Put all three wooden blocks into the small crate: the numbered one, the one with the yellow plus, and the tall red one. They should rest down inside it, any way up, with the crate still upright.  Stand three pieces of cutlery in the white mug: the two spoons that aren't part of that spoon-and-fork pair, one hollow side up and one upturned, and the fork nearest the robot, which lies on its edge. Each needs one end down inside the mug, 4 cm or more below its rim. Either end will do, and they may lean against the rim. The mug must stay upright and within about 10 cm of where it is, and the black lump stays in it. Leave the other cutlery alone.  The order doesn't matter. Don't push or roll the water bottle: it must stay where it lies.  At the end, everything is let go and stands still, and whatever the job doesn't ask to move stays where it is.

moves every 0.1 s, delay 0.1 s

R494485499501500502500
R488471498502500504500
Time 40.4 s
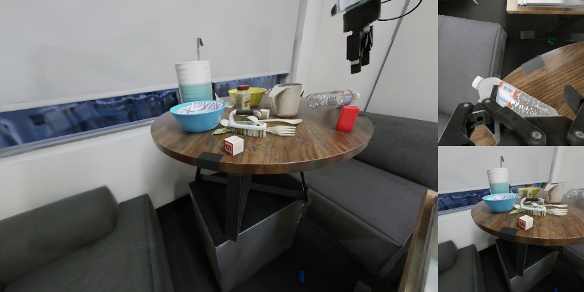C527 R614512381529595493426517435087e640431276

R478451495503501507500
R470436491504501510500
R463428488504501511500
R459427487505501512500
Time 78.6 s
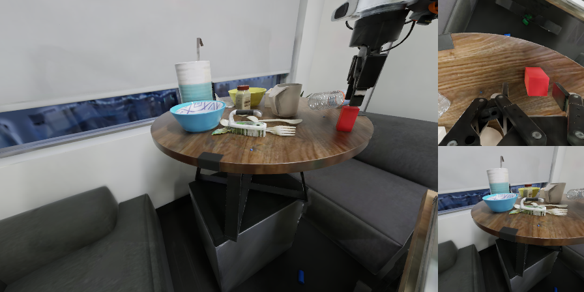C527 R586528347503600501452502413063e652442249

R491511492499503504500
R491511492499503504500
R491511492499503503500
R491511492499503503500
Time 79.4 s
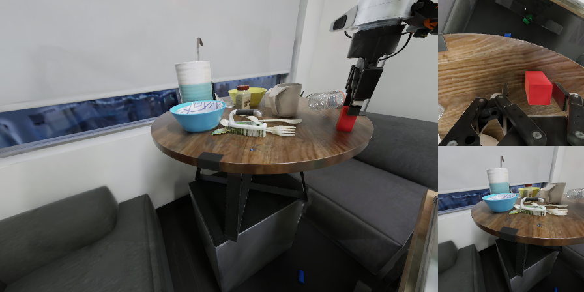C527 R586532346503600501451503413063e652442249

R491502494498503504500
R491502494498503504500
R493502495499502503500
R496501496
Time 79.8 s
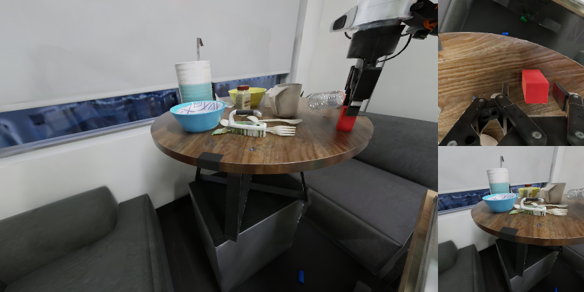C527 R584533345501600500450501413063e652442249

R498500498
hold
hold
hold
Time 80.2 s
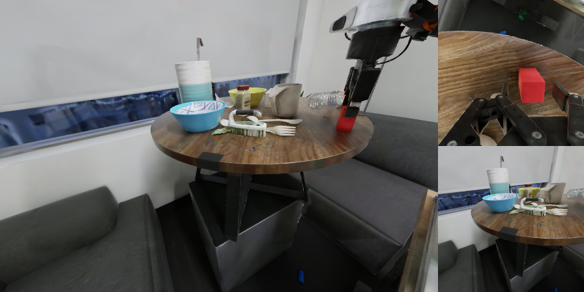C527 R583533345500600500449500414063e653442249

hold
hold
hold
hold
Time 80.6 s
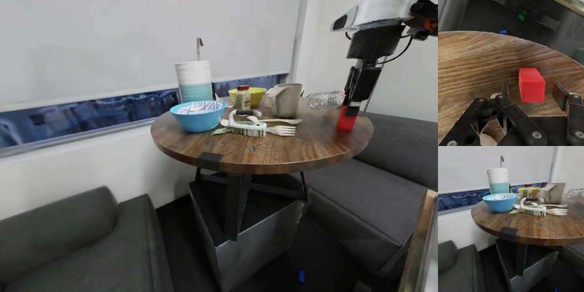C527 R583532345500600500449500414063e653442249

hold
hold
R500500500500500499460
R500500500500500499460
R500500500500500499460
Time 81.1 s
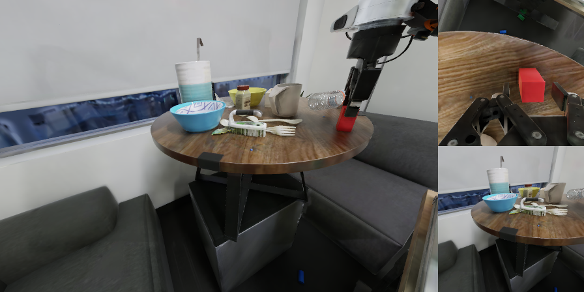C527 R583533345500600500449500414052e653443249

R500500500500500499460
R500500500500500499460
R500500500500500499466
R500500500500500499470
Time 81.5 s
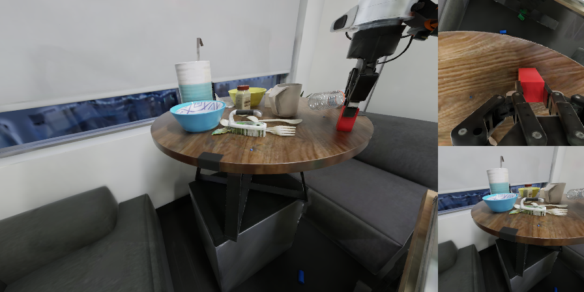C527 R583532345500600500449500414029e653443249

R500500500500500499470
R501500500500500500470
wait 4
R501487501
R501474502500502500490
R500458512500508500490
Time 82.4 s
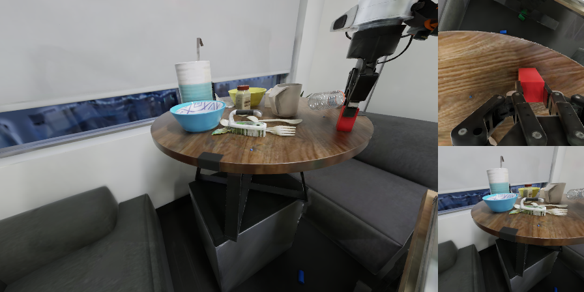C527 R583531345500600500449500414029e653443249

R500446523500515500490
R500445537499521500490
R500450548499524499490
R499461553497524498490
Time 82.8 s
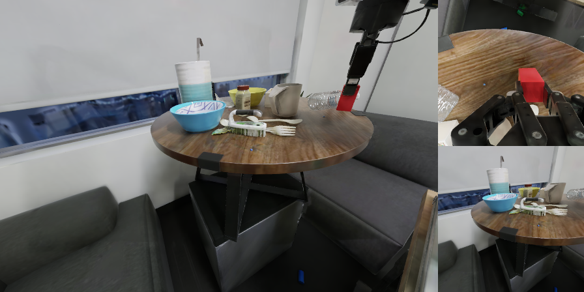C527 R582516351498600503435500424029e650441250

R498470554497523498490
R498479548496519497490
R498481547497518497490
R498481548497519497490
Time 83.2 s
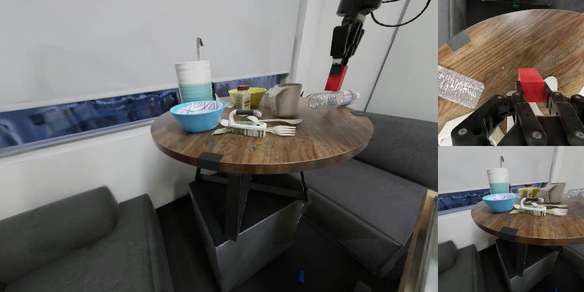C527 R581509364497600501420499440029e642436258

R499481545498517497490
R499481547498518497490
R499482549498519497490
R500484546498517497490
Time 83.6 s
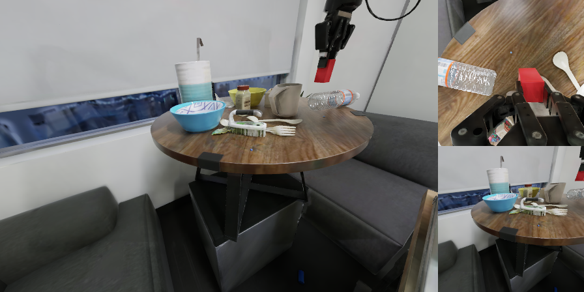C527 R580504376497600501410498457029e636432268

R499485548498518497490
R499485551498519497490
R499486547498517497490
R499487549498518497490
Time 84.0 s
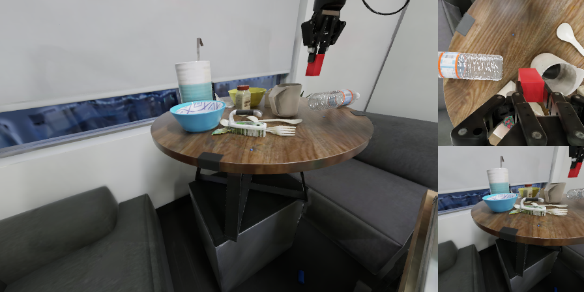C527 R578501389497600501403498474029e632431279

R500488552498519497490
R500490548498517497490
R500492551498518498490
R499495553498519498490
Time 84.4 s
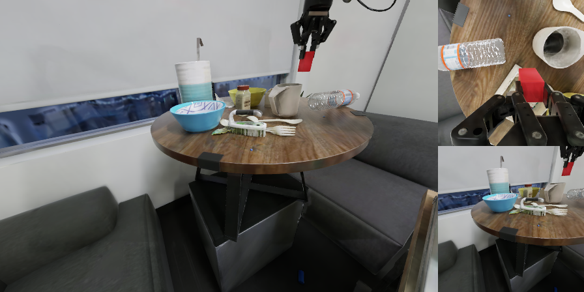C527 R577498401498600501400498492029e628431290

R500496549498517498490
R500501551498518497490
R500505552498519497490
R500507548499517498490
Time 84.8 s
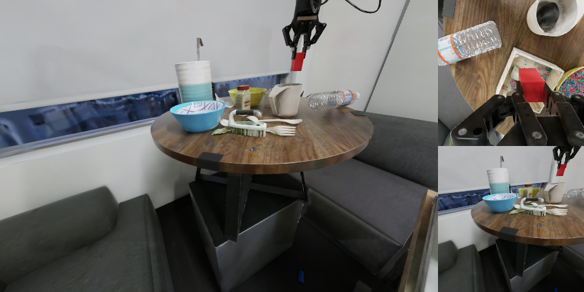C527 R576499414498600501401498512029e625432302

R500515546499518498490
R501522545499519498490
R501523540499517498490
R501530536500515499490
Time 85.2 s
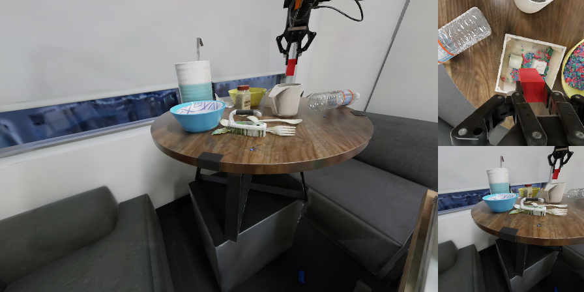C527 R575505423499600499404499530029e622435312

R502536531501514499490
R503540527501514499490
R504540520501510498490
R505537514501506498490
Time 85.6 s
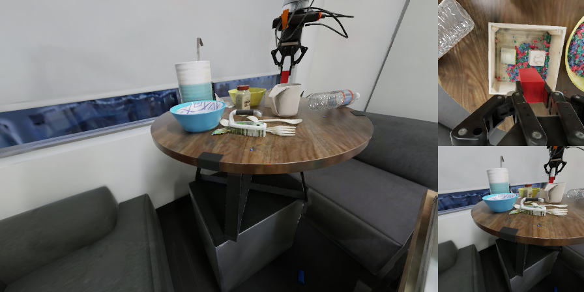C527 R574516430499600499409499542029e620438319

R506532509501503498490
R507525507
R507518505
R507515505
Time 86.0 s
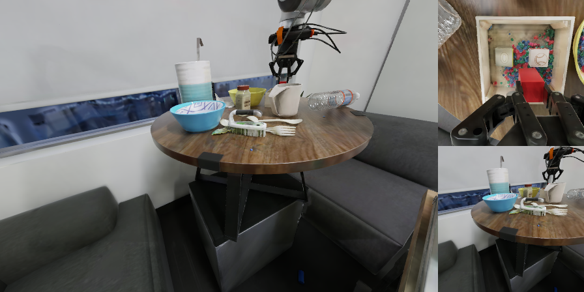C527 R574524431499600498410500544029e620439322

R507513505
R507513505
R507513505
R507513505
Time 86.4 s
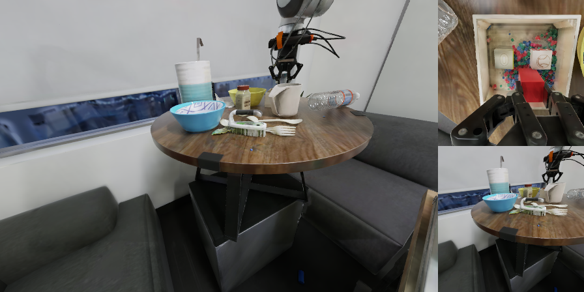C527 R574528431499600498410500545029e620440322

R507513505
R507510505
R506507506
R506504506
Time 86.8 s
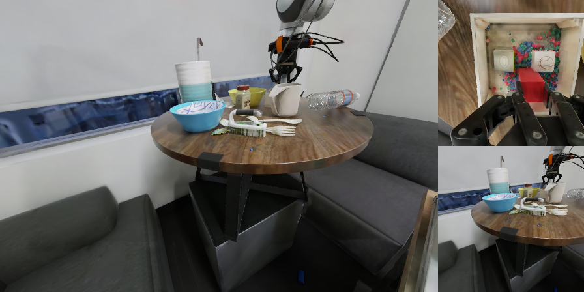C527 R574530431499600498410500545029e619440323

R506503506
R506503506
R506503506
R505504504
R503503503
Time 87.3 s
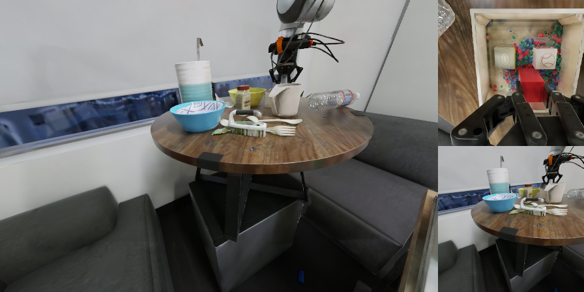C527 R575530432500600499411500545029e619440323

R501502501
hold
hold
hold
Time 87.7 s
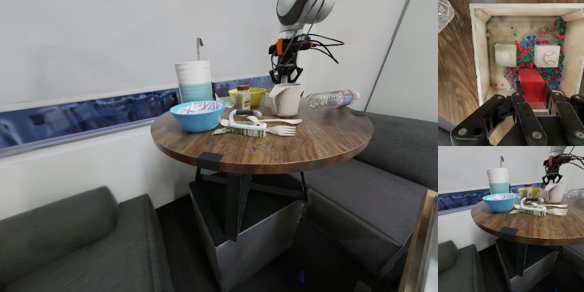C527 R575531432500600500411501545029e619440323

hold
hold
R500499500500500500514
R500499500500500500512
R500499500500500500512
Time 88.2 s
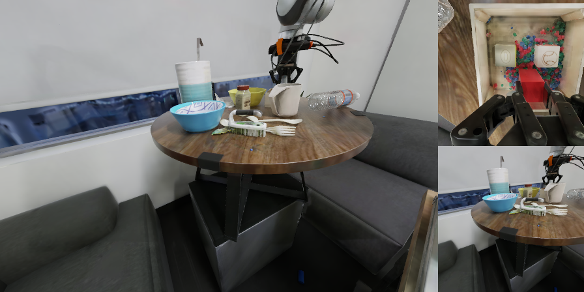C527 R575531432500600500411501545034e619440323

R500499500500500500507
hold
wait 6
R500483500
R500467500500499500500
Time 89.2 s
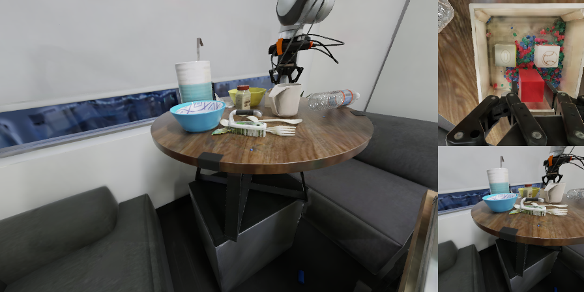C527 R575531433500600500411500545041e619440322

R497453487501492501494
R493445474501486501494
R489455460501481501495
R486468451501478501500
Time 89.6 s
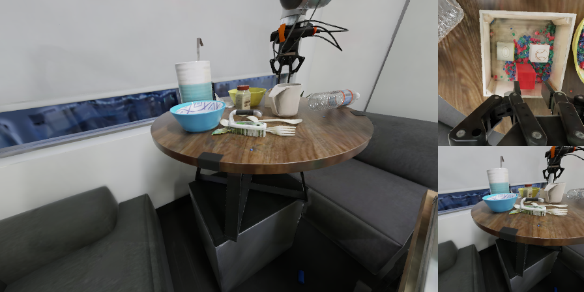C527 R573516430500600503407499537035e620437317

R487483448500479501500
R487493445500479501500
R488497444500478501500
R487498447501479502500
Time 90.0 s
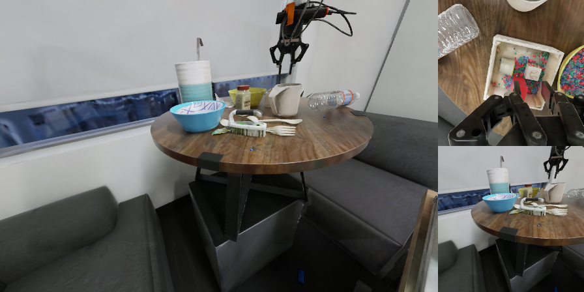C527 R569511417501600505402500519035e622433306

R486498447501479503500
R486499446501479504500
R486500448502479504500
R486500448502479504500
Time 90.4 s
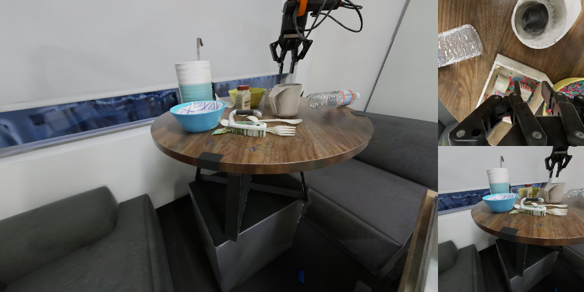C527 R565509404499600507400499500035e625431295

R486501447502479503500
R486501449502480503500
R486501448502479503500
R486502448502479504500
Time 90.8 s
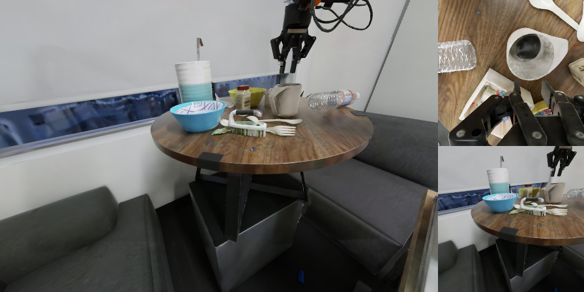C527 R560508390497600509402499481035e629430284

R487502450502479504500
R487503450502479503500
R486503449502479503500
R486504451502480503500
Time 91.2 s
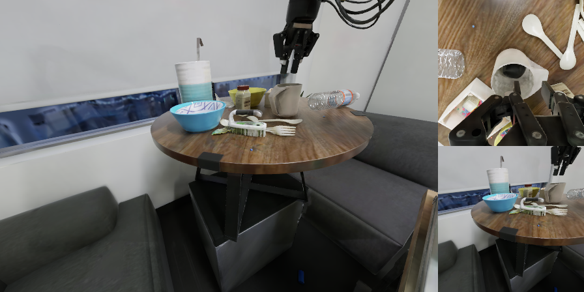C527 R556508376494599510407498463035e634431275

R485504451503479503500
R485505451503479503500
R486506452502480503500
R486507452502479503500
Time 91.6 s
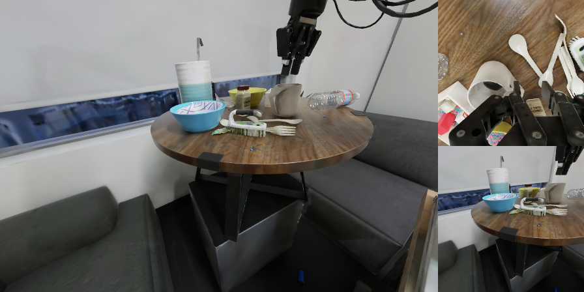C527 R551508363491599511416499446035e639433268

R486509452502479503500
R486510454502480503500
R486516455502479503500
R486521457503479503500
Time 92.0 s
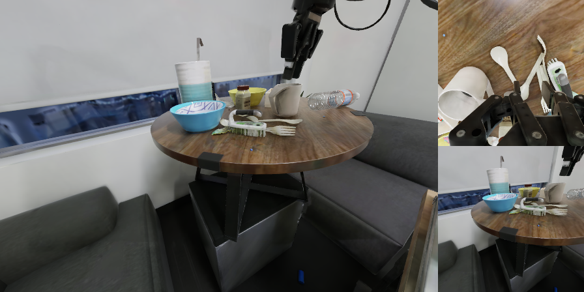C527 R546510349488599511427499431035e644435263

R487523461502480503500
R491533474502482503500
R494541486502483503500
R496547494501484502500
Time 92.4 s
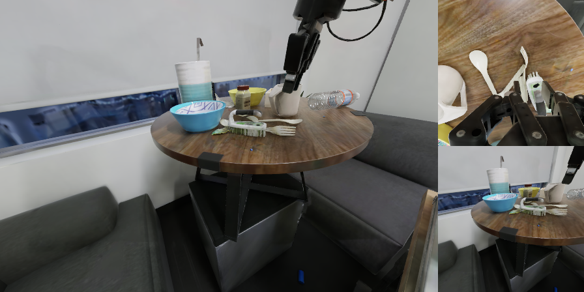C527 R543518341485598512440501420035e648436262

R498538497500488502500
R497534498499492501500
R495530499499495501500
R494528499499496502500
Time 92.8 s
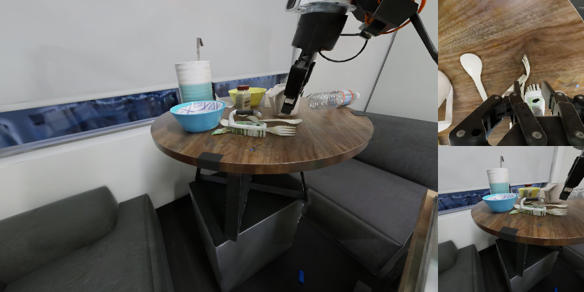C527 R543528341484598512447502415035e647435263

R494526499498497501500
R495523498498497501500
R495519498498497501500
R496517498499497501500
